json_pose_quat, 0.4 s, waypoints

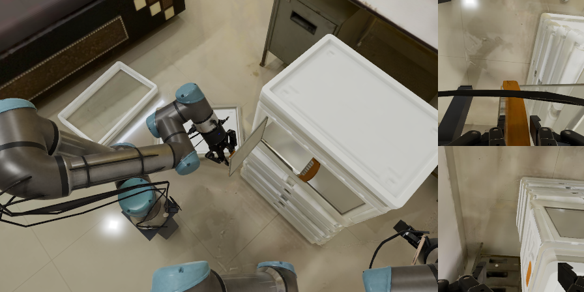R 378 -365 833, 49 -1 -87, 1 100 0, 87. L 316 171 588, 2 -56 -83, 100 1 2, 34. Camera -7 -60 1572, 31 27 -91, 66 -75 0
{"right": {"position": [0.378, -0.365, 0.833], "rotation": [0.254, 0.006, 0.967, -0.002], "gripper": 0.087}, "left": {"position": [0.316, 0.171, 0.588], "rotation": [0.214, 0.675, 0.677, -0.200], "gripper": 0.034}}

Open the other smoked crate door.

{"right": {"position": [0.376, -0.273, 0.767], "rotation": [0.255, 0.006, 0.967, -0.003]}, "left": {"position": [0.322, 0.216, 0.624], "rotation": [0.216, 0.675, 0.677, -0.198], "gripper": 0.070}}
